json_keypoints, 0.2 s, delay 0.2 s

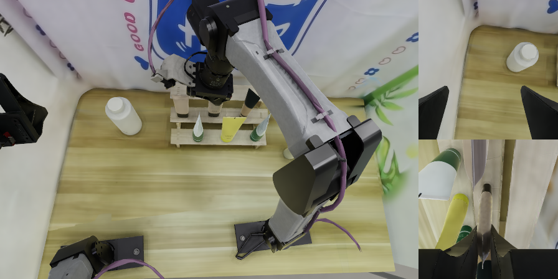R 347 -96 173, 2 20 -98, 99 -11 0, 11. L 275 271 315, 83 -1 -55, -1 -100 1, 87. Camera 85 -20 663, 31 -9 -95, -11 -99 6
{"right": {"points": [344.8, -120.0, 290.1, 331.4, -94.2, 172.7, 362.7, -97.5, 172.6]}, "left": {"points": [175.1, 272.9, 381.7, 274.8, 218.0, 316.1, 275.4, 324.9, 314.7]}}

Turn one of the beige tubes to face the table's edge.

{"right": {"points": [343.7, -120.2, 293.0, 336.6, -94.6, 175.6, 356.5, -96.6, 175.6]}, "left": {"points": [175.1, 272.9, 381.8, 274.8, 217.9, 316.2, 275.5, 324.9, 314.9]}}
